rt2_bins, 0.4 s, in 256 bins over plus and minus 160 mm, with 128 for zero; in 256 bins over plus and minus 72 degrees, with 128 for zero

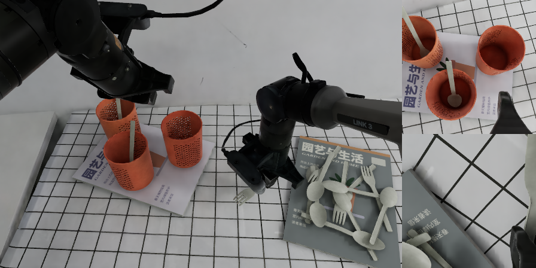R 341 -97 52, -1 -1 -100, 82 57 -2, 8. L 365 130 278, 50 -14 -85, -27 -96 -1, 27. Camera 2 24 580, 67 3 -74, 0 -100 -4

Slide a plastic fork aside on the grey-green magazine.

0 127 126 106 128 129 127 255 128 128 128 128 128 128 185
